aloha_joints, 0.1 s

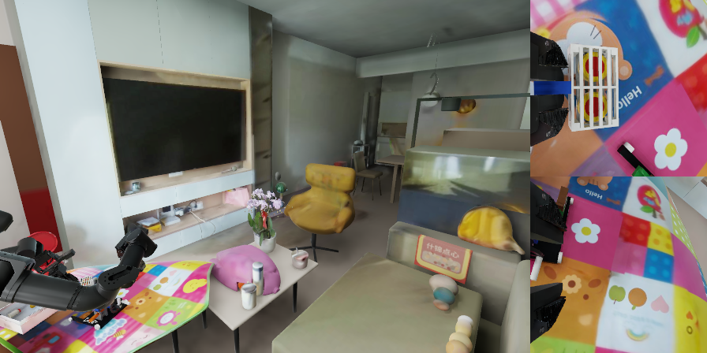R joints -55 -42 41 -91 -127 67 -56, 515 -129 239, 35 38 -86, 27 -92 -29, 46. L joints -9 54 -19 -112 41 61 -14, 433 281 55, 40 -30 -87, -58 -81 1, 14. Camera -243 -1218 1021, 89 39 -24, 41 -91 0
[-0.164, 0.946, -0.338, -1.949, 0.714, 1.065, -0.241, 0.17, -0.962, -0.733, 0.712, -1.587, -2.216, 1.170, -0.979, 0.56]

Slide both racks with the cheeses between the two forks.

[-0.232, 1.013, -0.470, -1.941, 0.613, 0.960, -0.412, 0.00, -0.962, -0.733, 0.712, -1.587, -2.216, 1.170, -0.979, 0.56]
